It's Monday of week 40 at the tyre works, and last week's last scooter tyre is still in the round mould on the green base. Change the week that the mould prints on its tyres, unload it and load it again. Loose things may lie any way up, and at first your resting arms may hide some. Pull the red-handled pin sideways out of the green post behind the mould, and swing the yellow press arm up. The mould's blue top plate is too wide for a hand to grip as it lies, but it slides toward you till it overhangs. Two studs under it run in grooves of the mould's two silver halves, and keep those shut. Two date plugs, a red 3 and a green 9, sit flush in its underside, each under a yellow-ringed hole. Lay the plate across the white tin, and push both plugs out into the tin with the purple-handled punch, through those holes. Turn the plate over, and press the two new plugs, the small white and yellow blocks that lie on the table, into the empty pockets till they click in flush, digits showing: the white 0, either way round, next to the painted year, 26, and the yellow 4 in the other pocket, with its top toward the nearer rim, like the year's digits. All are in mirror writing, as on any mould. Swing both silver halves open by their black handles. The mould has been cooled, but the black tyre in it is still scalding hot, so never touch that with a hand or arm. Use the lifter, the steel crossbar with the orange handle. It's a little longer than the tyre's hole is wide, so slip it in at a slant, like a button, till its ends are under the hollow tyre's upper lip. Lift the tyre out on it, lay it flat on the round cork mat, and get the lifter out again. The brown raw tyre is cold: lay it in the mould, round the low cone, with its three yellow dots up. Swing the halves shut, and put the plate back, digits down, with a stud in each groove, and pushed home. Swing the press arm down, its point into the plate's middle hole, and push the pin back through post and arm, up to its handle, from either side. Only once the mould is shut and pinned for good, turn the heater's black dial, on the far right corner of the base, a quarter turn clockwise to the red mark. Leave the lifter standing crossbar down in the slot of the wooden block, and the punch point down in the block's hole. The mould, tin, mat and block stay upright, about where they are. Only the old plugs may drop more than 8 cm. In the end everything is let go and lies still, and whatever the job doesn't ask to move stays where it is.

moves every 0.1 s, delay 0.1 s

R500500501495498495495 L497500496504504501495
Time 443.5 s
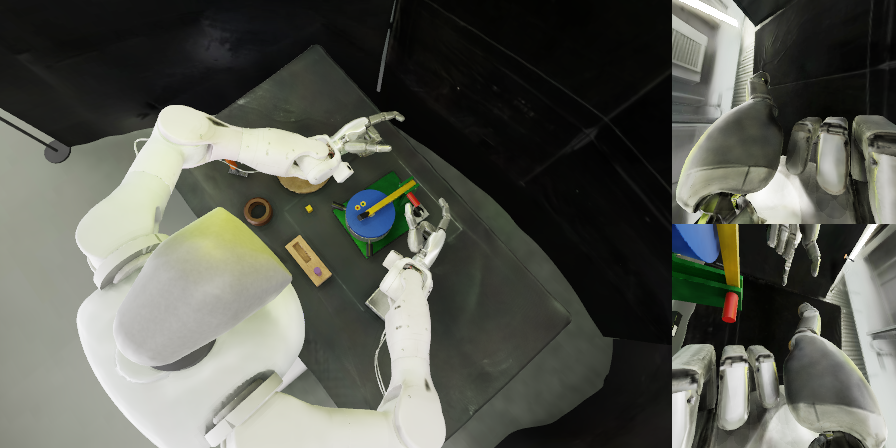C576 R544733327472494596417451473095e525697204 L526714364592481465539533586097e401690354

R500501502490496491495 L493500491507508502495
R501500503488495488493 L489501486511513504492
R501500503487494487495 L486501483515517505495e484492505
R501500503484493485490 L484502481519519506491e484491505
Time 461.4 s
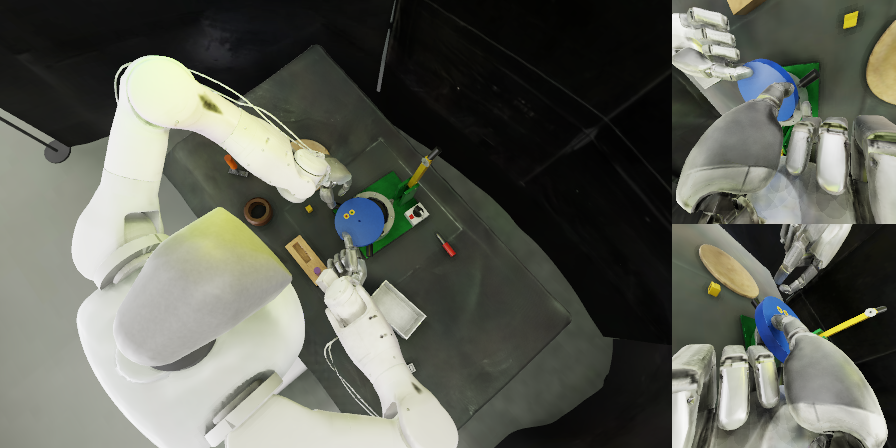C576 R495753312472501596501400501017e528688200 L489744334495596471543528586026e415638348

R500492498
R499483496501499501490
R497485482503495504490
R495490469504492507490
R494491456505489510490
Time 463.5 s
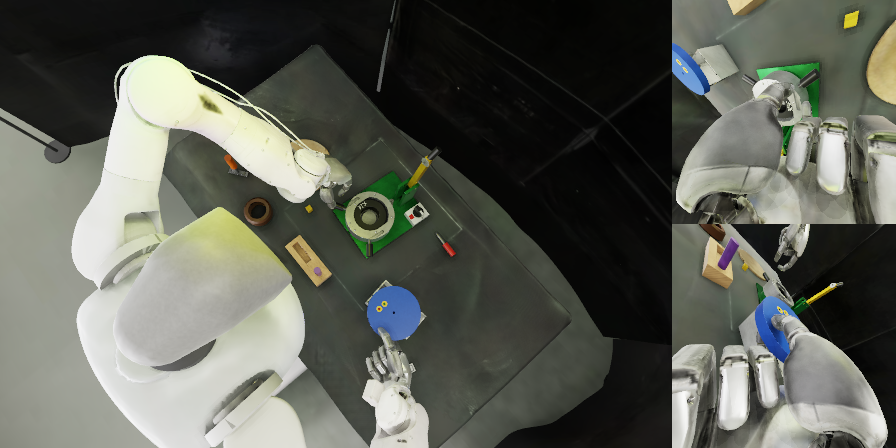C576 R518751249459500591501400501017e503669150 L489744333495596471543528586026e415638348

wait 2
R501502501
R502504502499500500490
R503505503
R502504502498500500490
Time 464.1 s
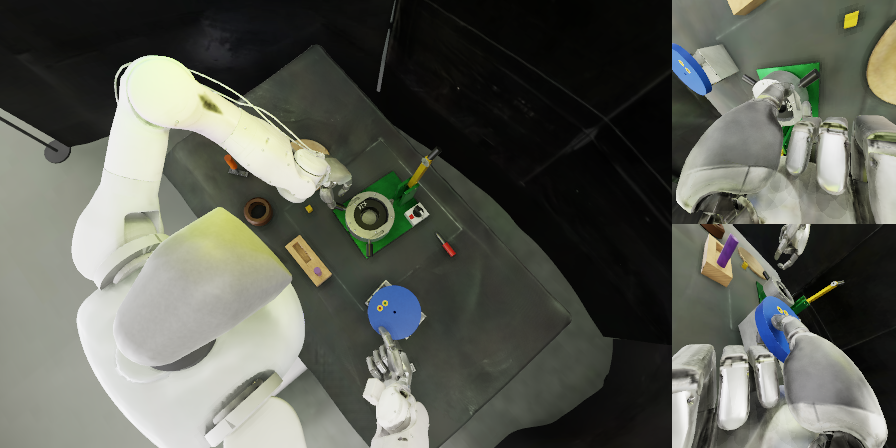C576 R519753250459501591501400502017e504669151 L489744333495596471543528586026e415638348

R502503502
R501502501
R501502501
R501503501
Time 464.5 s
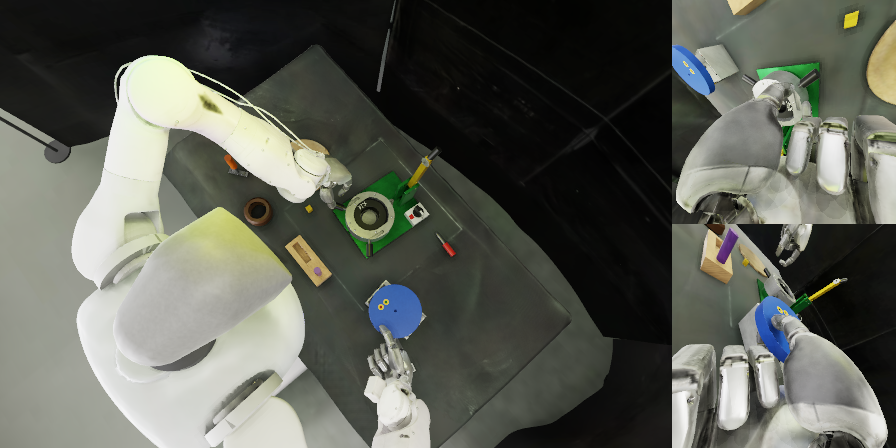C576 R519754250459502591501400503017e505669152 L489744333495596471543528586026e415638348

R501503501500501501490
R501503501
R501503500
R500503500
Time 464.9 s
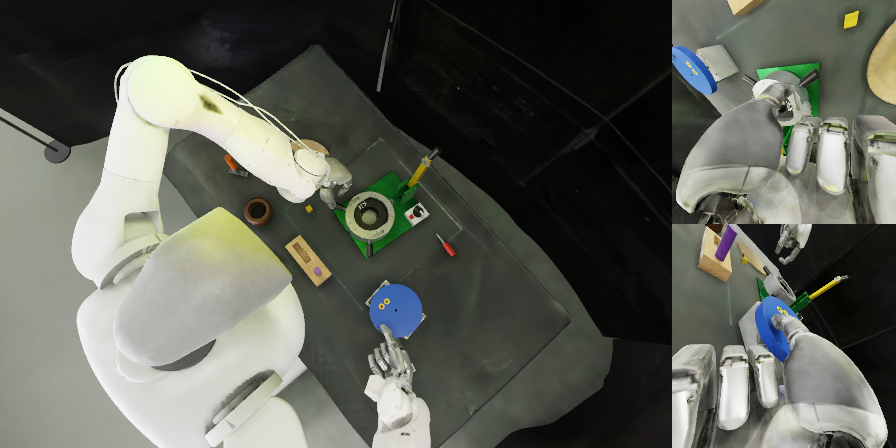C576 R520755250460502592502400503017e506670153 L489744333495596471543528586026e415638348

R499503500
R500503500
R500504500
R500502500
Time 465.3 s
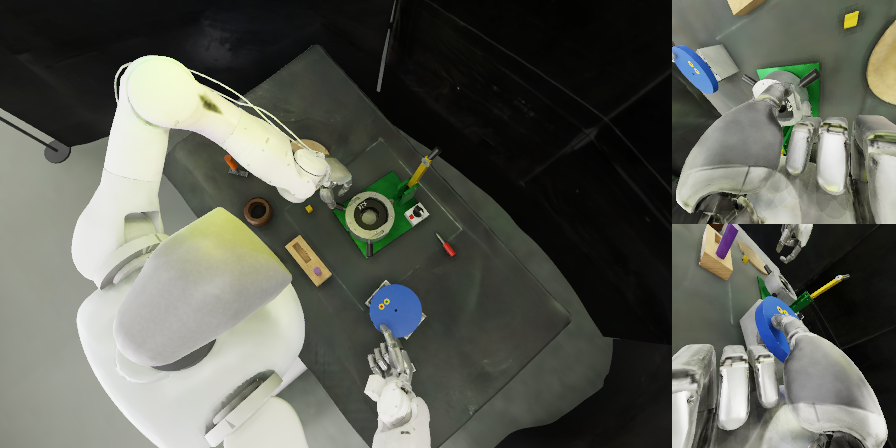C576 R520757251460502592502400503017e507670154 L489744333495596471543528586026e415638348

hold
R499500499499500500514
R499500499499500500507
R499500499500499500513
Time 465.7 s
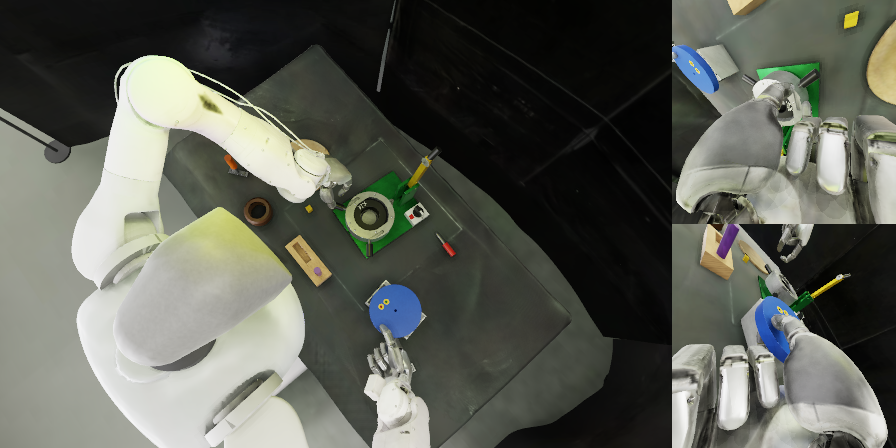C576 R520757250460503592502400504022e507670154 L489744333495596471543528586026e415638348

R499500498500499500508
R499500498500500500509
R499500499500500500506
hold
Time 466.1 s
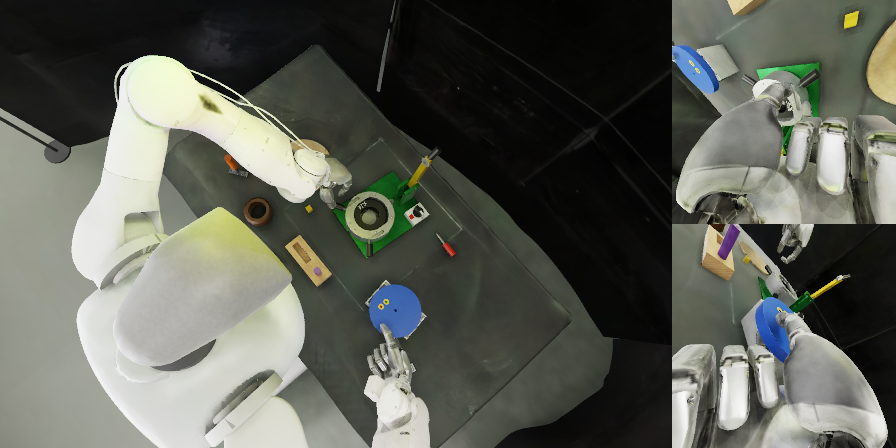C576 R519757250460502591502400503032e506670153 L489744333495596471543528586026e415638348

hold
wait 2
R497500489
R494500479
R494490478500499499500
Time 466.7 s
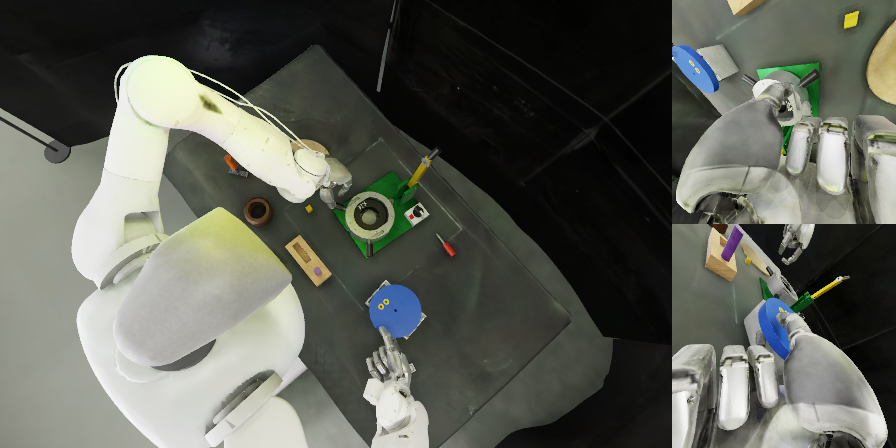C576 R518757246459502591502400503032e503669151 L489744333495596471543528586026e415638348

R494480482500497497500
R490480488502489490500
R485484492504481484500
R483488496506479482500
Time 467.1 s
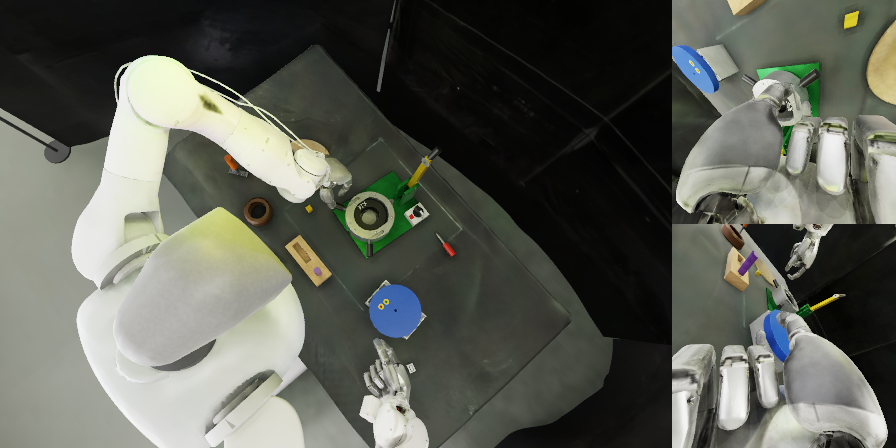C576 R513749240445507583487401499032e496666146 L489744333495596471543528586026e415638348

R483490499506479481500
R484490503506479481500
R485491505507479480500
R485492507508480480500
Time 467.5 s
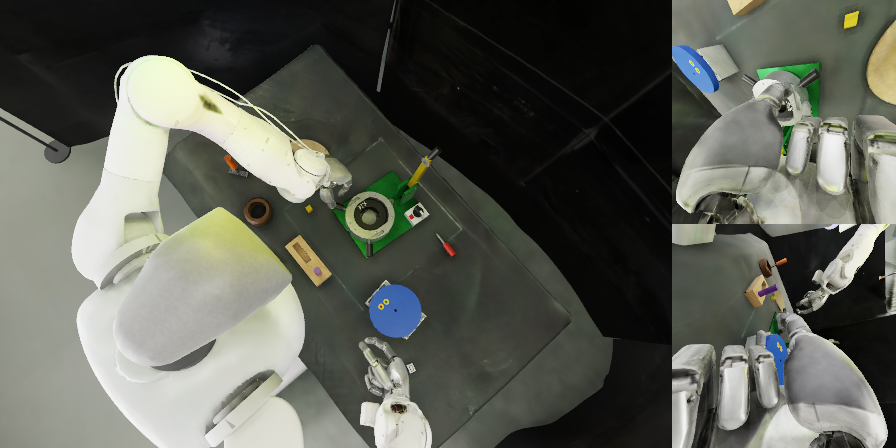C576 R505745241425519563462409482032e495665145 L489744333495596471543528586026e415638348

R485492509509480480500
R485493510510480480500
R485494511510480481500
R486494513510480481500
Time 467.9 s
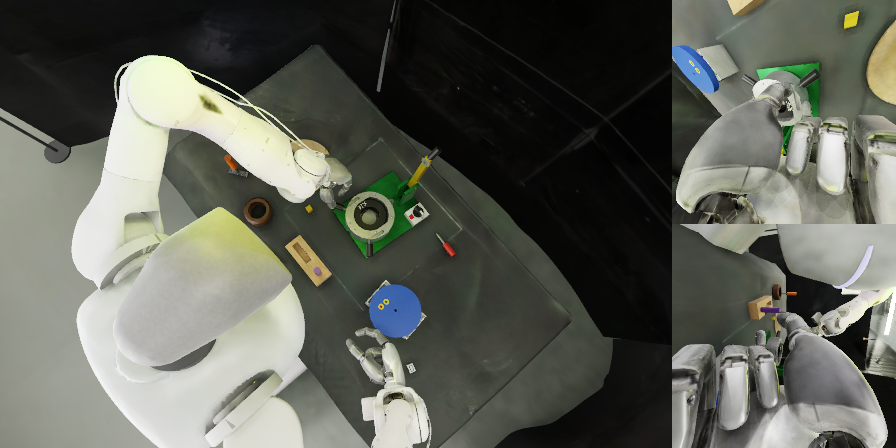C576 R497742245417536542446428456032e496666146 L489744333495596471543528586026e415638348

R486494514510480481500
R486495515510479481500
R486495515511479481500
R486496516511479482500
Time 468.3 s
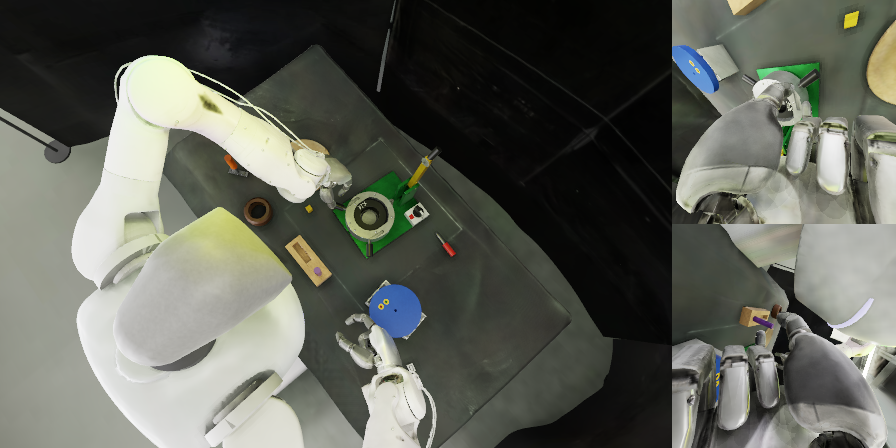C576 R491739251420555523447453430032e502668150 L489744333495596471543528586026e415638348

R487497517511479482500
R487497518511478482500
R487497518511478483500
R487498519511478483500
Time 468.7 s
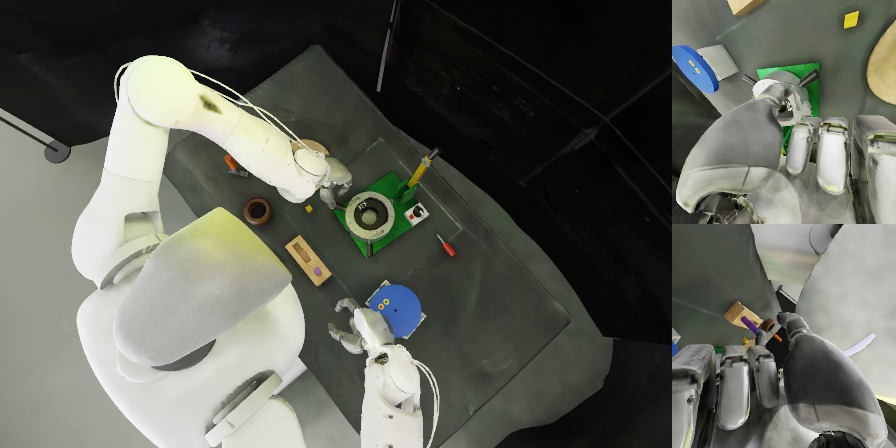C576 R485739257432573509464478409032e509670156 L489744333495596471543528586026e415638348

R487499519510477483500
R488499520510477484500
R489500521510477484500
R489502522509476484500
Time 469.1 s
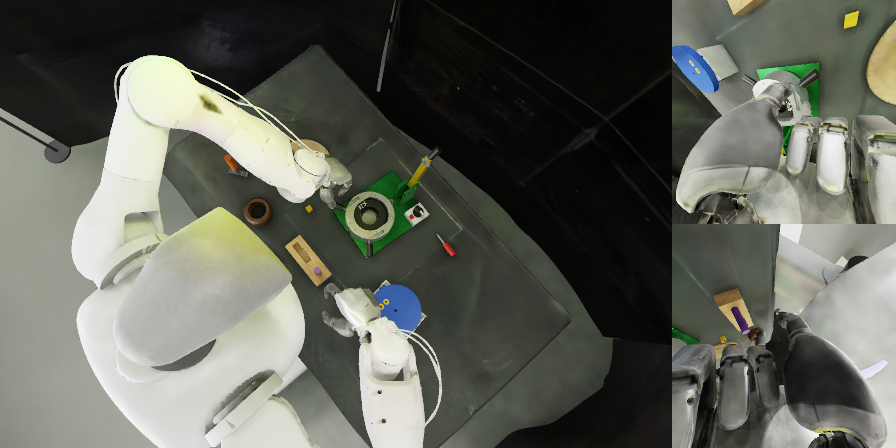C576 R480739265451587501494498400032e518672167 L489744333495596471543528586026e415638348

R490502524509476484500
R491503525509476484500
R491503526508475484500
R492504526507476485500
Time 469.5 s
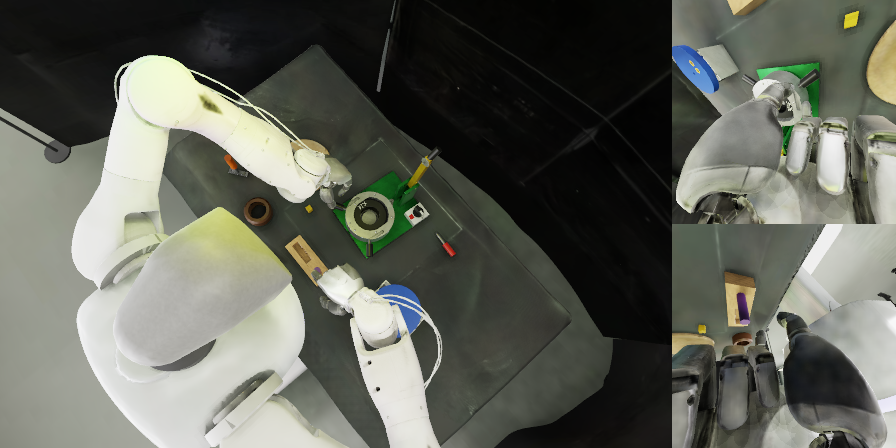C576 R476741275474597499531507405032e527672184 L489744333495596471543528586026e415638348

R494505525506478486500
R495504521505481489500
R496503518504484491500
R497502512503489494500
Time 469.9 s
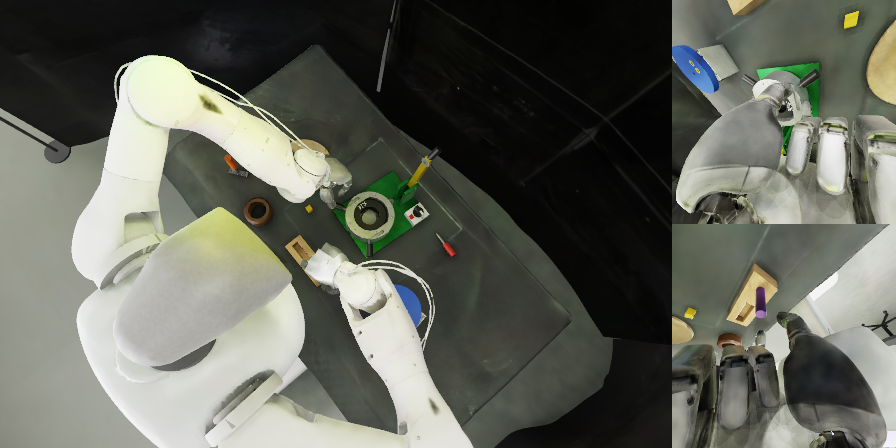C576 R474743283492600501558506419032e531671200 L489744333495596471543528586026e415638348

R498501508502493496500
R499501504501497498500e501488511
Re501489507
hold
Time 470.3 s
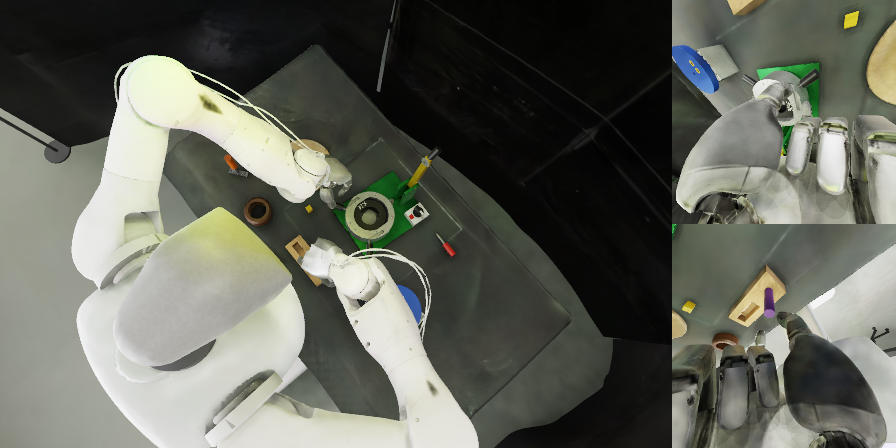C576 R474744285495600503563505422032e531669205 L489744333495596471543528586026e415638348

hold
hold
R500508500
R500516500
R500520500
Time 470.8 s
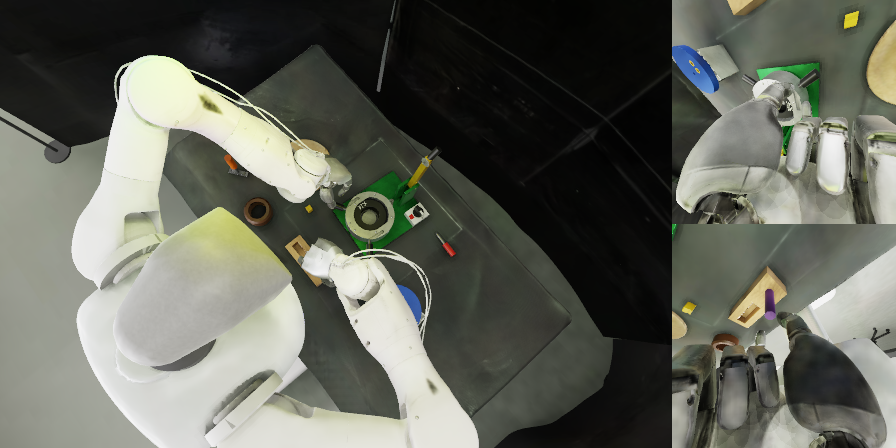C576 R474747285495600503563505422032e531669207 L489744333495596471543528586026e415638348

R500521500e500495513
R500517500e500491514
R501512500
R499508499500500500484
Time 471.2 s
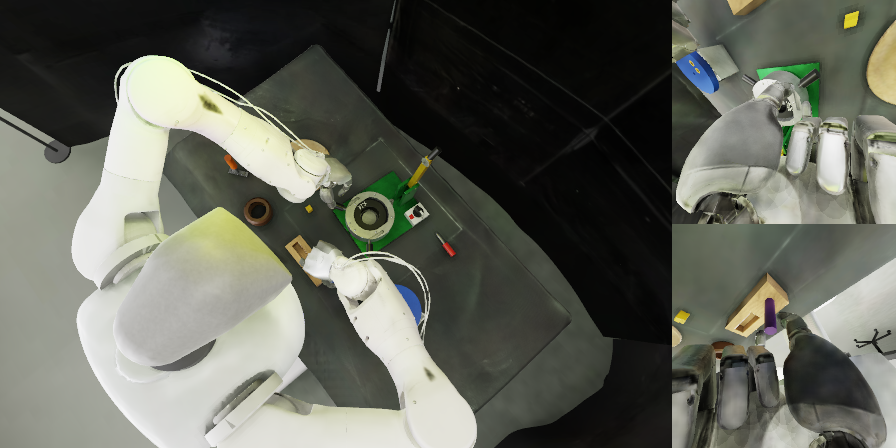C576 R474754285495600503563505422032e531668211 L489744333495596471543528586026e415638348

R497504498500500500484
R498501499500500500493e500492506
Re500492506
R500501500500499500483
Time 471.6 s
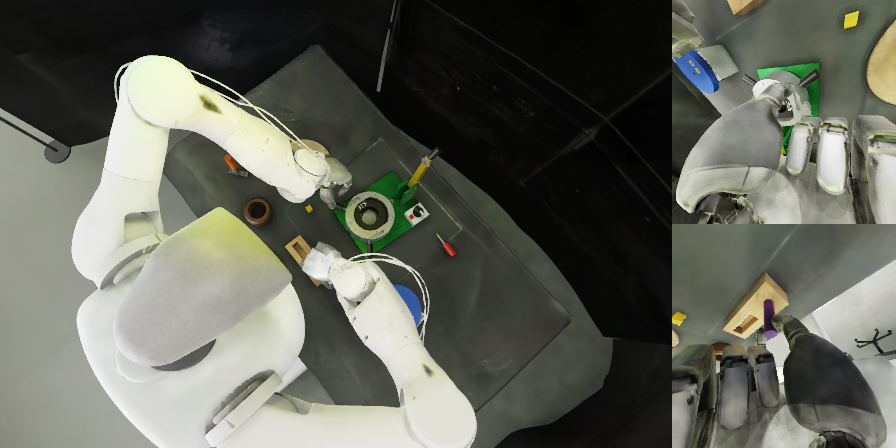C576 R473755285495600503563505422017e531668212 L489744333495596471543528586026e415638348

R500501500500500500483
R500500500500500500487
R500500500500500500487
R500500499500500500487
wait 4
R501492500
R501483500
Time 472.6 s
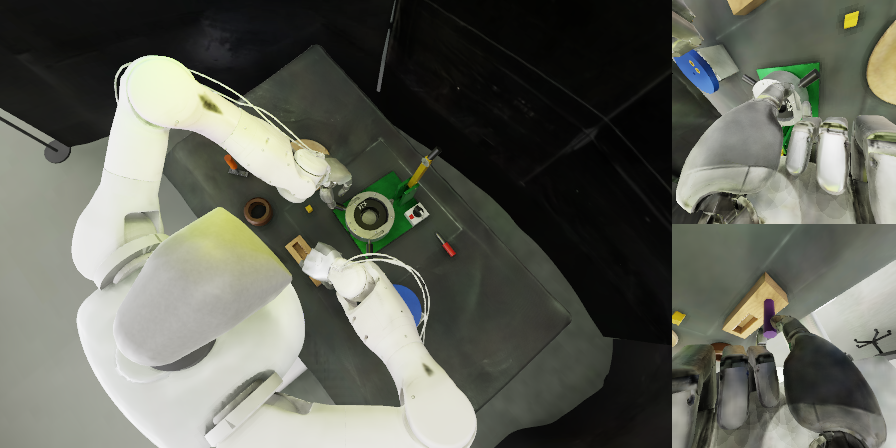C576 R473754285495600503563506422015e531666211 L489744333495596471543528586026e415638348

R503471499500501500490
R505462497499502500490e499474486
R524465486499512503490e496477460
R542470476500521505490
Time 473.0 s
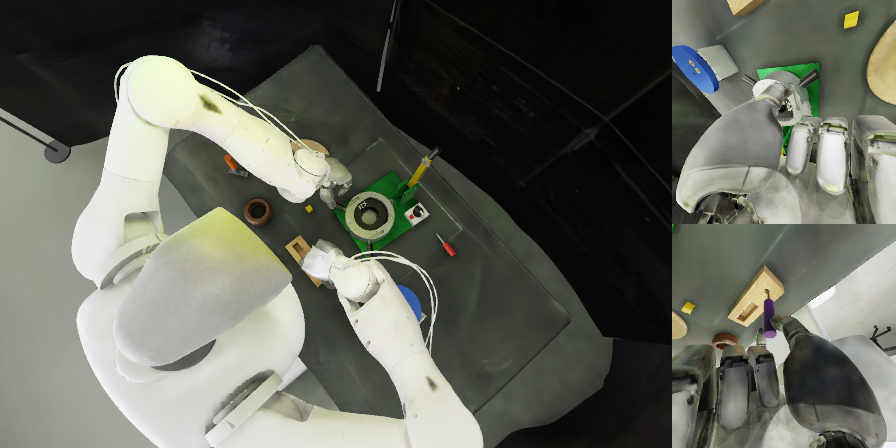C576 R477740282493600503556506418015e529660201 L489744333495596471543528586026e415638348

R550472472500524505490
R550472471499525505490
R550475471499525504490
R549479472500523502490
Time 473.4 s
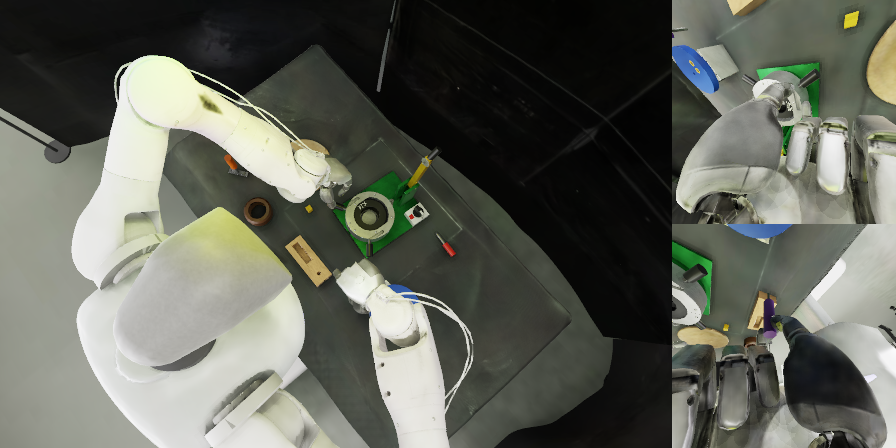C576 R499729270488599505523507403015e522661174 L489744333495596471543528586026e415638348

R541493478499518498490
R535505483499514493490
R524508489499508493490
R515508493499505495490
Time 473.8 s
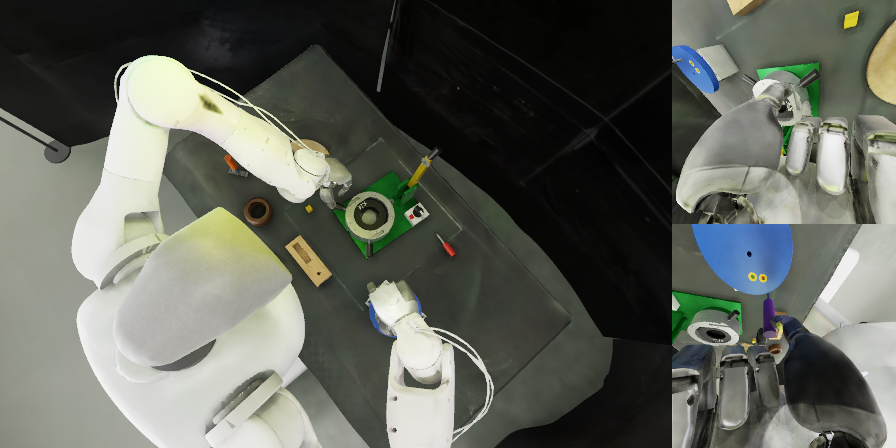C576 R514729263496600506503506400015e514666161 L489744333495596471543528586026e415638348

R507505497499502497490
hold
hold
hold
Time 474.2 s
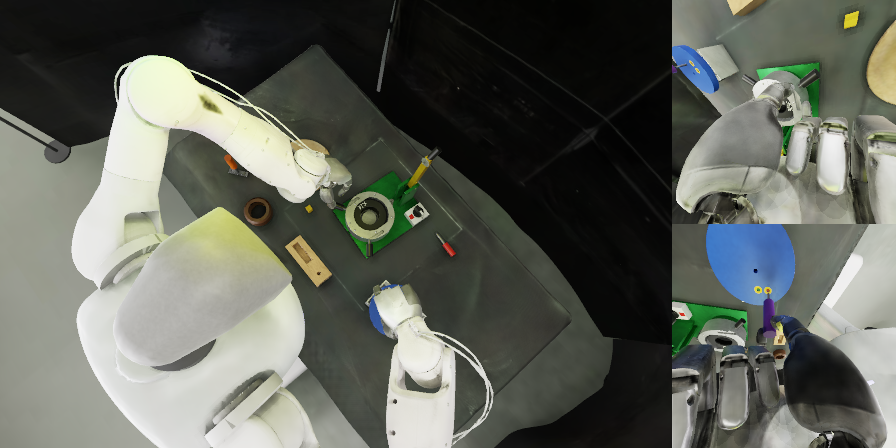C576 R515730262498600505501505400015e514666160 L489744333495596471543528586026e415638348

hold
R501503500500500501490
R503507500501500502490
R502509500
R500509500
R500509500
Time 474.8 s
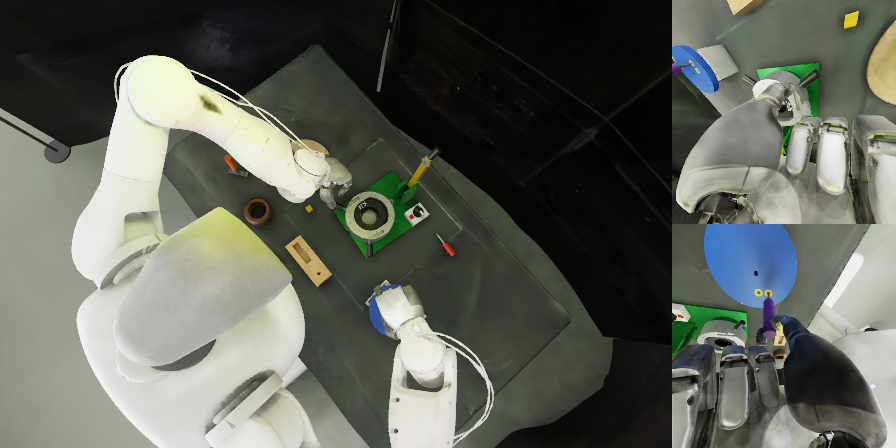C576 R516734262497600506501506400015e514666161 L489744333495596471543528586026e415638348

R500509500
R500509500
R500508501
R500498501
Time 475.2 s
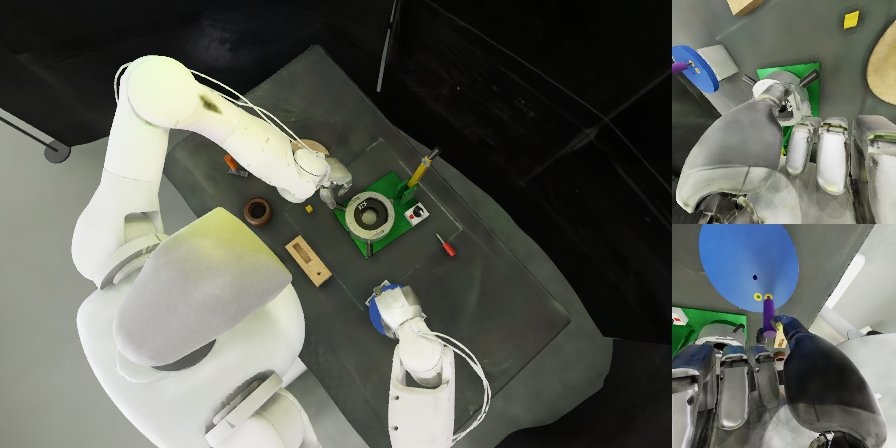C576 R516737263497600506501506400015e515666162 L489744333495596471543528586026e415638348

R500489500
R500488500
R500489500
R500489500
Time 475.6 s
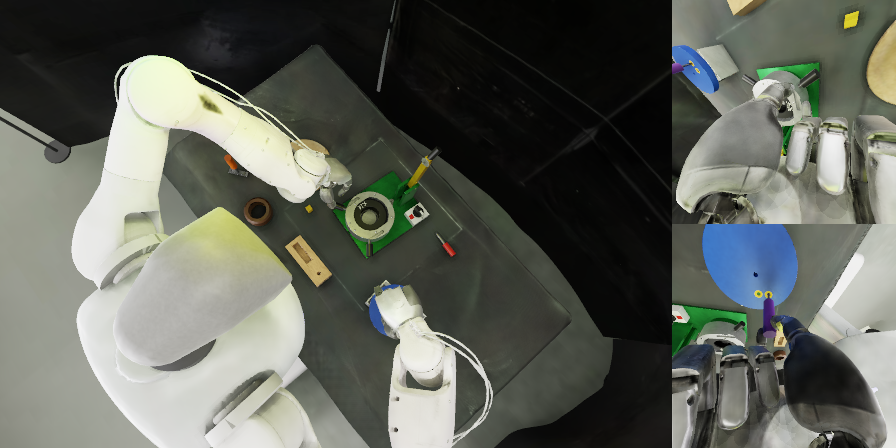C576 R516733262497600505501505400015e515666162 L489744333495596471543528586026e415638348

R505495504
R509500508
R505501506
R504501504
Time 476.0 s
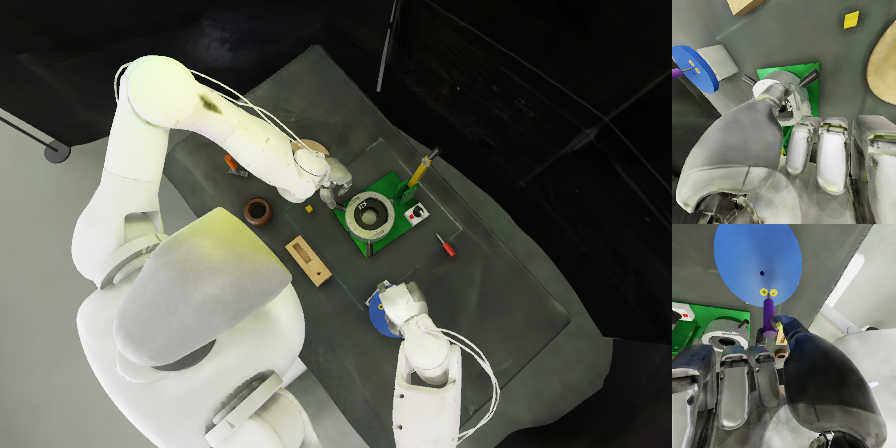C576 R518732264497600505501505400015e516665163 L489744333495596471543528586026e415638348

R505501505
R503504504
R501508501
R500510500
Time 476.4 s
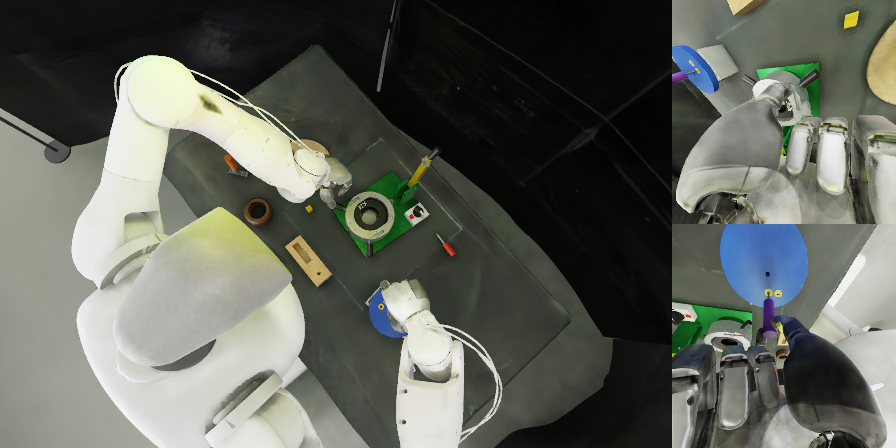C576 R520733266497600506501506400015e517664165 L489744333495596471543528586026e415638348

R500509500
R500505500
R500505500
R501506500
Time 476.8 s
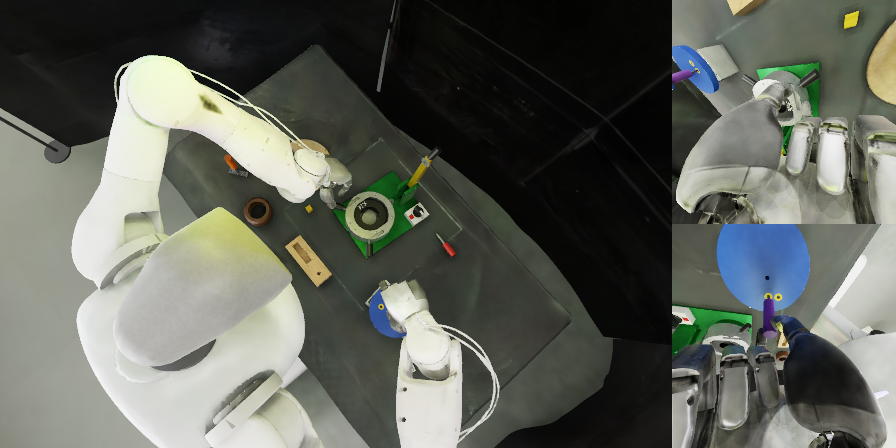C576 R520736266497600506501506400015e518664166 L489744333495596471543528586026e415638348

R500504500
R500496501e500495501
R500489501e499495499
R501487501
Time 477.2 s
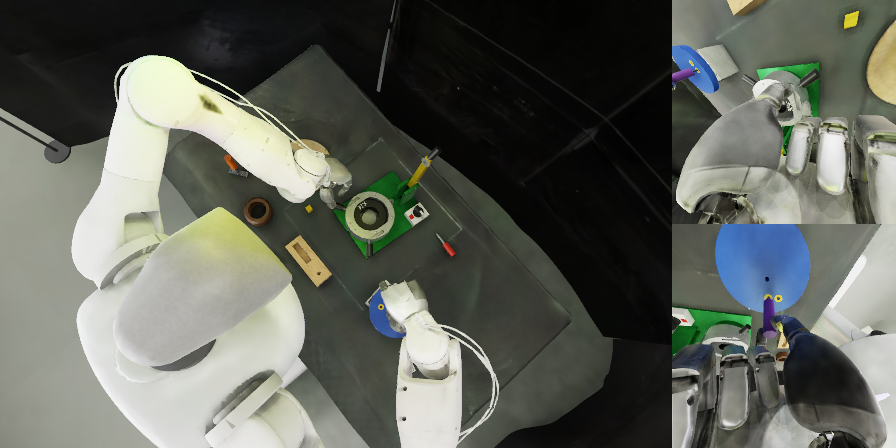C576 R520735266497600505501505400015e518663166 L489744333495596471543528586026e415638348

R500489500
R500489500
R500493500
hold
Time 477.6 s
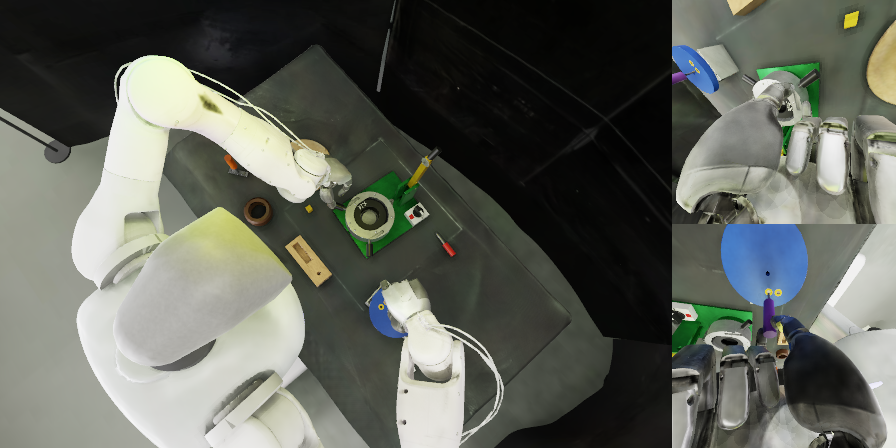C576 R520731266497600505501506400015e517663165 L489744333495596471543528586026e415638348

hold
hold
R496494502503499501490
R492488503506497502490
R482492508512494504490
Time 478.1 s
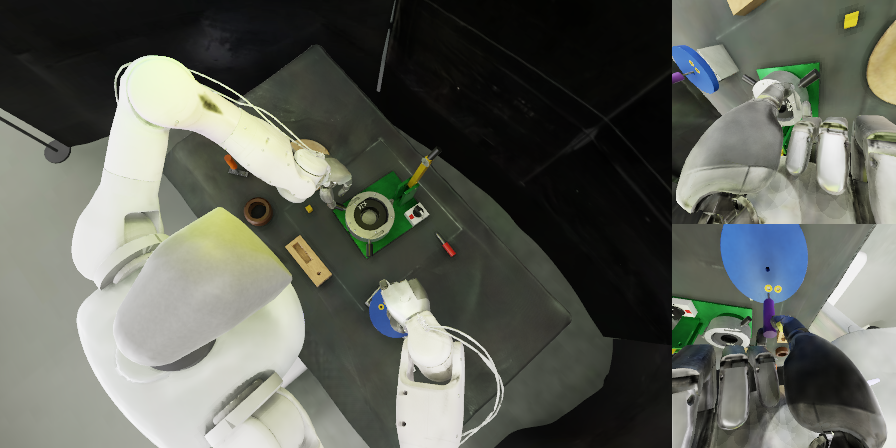C576 R518729266495599510503510401015e517664164 L489744333495596471543528586026e415638348

R474498512518491506490
R463504516518487506490
R454509519516485505490
R450516521505484501490
